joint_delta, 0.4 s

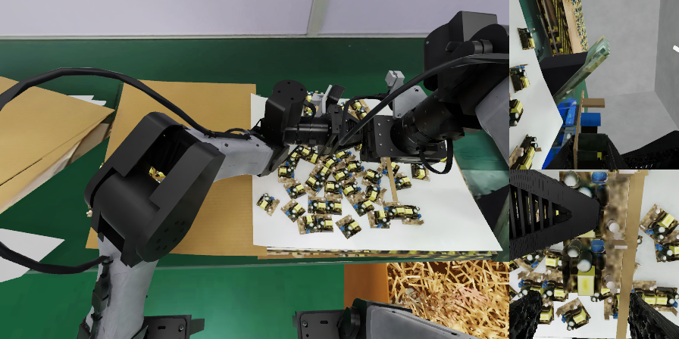R joints -11 81 80 -74 -2 -7, 283 -256 145, 25 -1 -97, -7 -100 -1, 59. L joints -40 127 79 46 54 -79, 341 -255 130, -8 -100 -1, -15 0 99, 16. Camera 45 -18 523, 49 -2 -87, -3 -100 1

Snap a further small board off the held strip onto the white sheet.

R501499475550503504501 L500500500500500500484
